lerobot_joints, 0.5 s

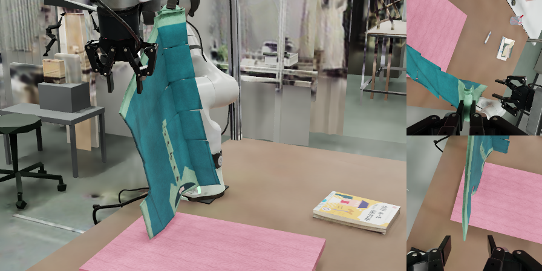R joints 34 -35 12 -116 20 87 -62, 178 -182 528, -9 23 -97, 94 34 -1, 56. L joints -27 -42 -26 -111 -33 109 -79, 141 70 667, 20 -62 -76, 41 -65 64, 12. Camera 819 -1105 776, -43 85 -30, 89 45 0
{"right_j1.pos": 34.4, "right_j2.pos": -35.0, "right_j3.pos": 11.9, "right_j4.pos": -116.5, "right_j5.pos": 20.0, "right_j6.pos": 87.2, "right_j7.pos": -62.3, "right_grip.pos": 63, "left_j1.pos": -26.8, "left_j2.pos": -42.0, "left_j3.pos": -26.0, "left_j4.pos": -111.3, "left_j5.pos": -33.2, "left_j6.pos": 109.5, "left_j7.pos": -79.0, "left_grip.pos": 13}

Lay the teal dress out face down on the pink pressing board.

{"right_j1.pos": 34.7, "right_j2.pos": -37.3, "right_j3.pos": 14.9, "right_j4.pos": -122.2, "right_j5.pos": 21.1, "right_j6.pos": 92.0, "right_j7.pos": -57.8, "right_grip.pos": 63, "left_j1.pos": -26.8, "left_j2.pos": -42.0, "left_j3.pos": -26.0, "left_j4.pos": -111.3, "left_j5.pos": -33.2, "left_j6.pos": 109.5, "left_j7.pos": -79.0, "left_grip.pos": 0}
